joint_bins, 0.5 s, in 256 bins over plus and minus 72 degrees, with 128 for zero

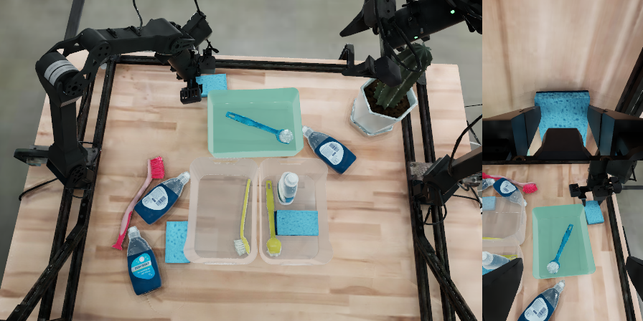R joints -43 91 115 -81 -28 -35, 179 -161 363, 0 68 -73, 100 0 0, 79. L joints 49 119 79 -43 7 41, 290 168 16, 2 -22 -98, 99 12 -1, 54. Camera -221 19 939, 30 1 -95, 5 -100 0

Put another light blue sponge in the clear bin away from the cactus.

128 128 128 128 128 128 254 128 128 128 127 128 127 41
